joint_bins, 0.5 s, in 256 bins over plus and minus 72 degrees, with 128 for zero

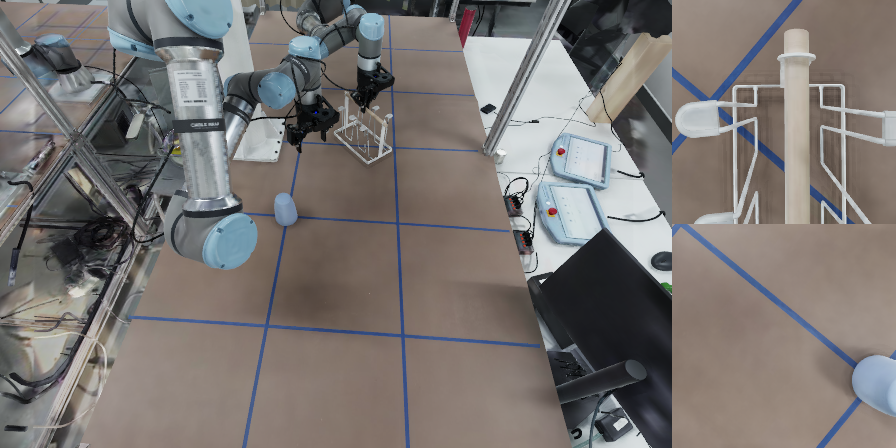R joints 34 -82 143 -112 112 113, 293 -311 262, 0 0 -100, -78 -63 0, 87. L joints -33 -148 -88 -76 -112 -15, 462 -9 187, 0 1 -100, -77 -64 -1, 14. Camera 415 -1135 1006, -3 58 -81, 100 6 1

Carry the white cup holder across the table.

128 128 128 128 128 128 255 128 128 128 127 127 128 110
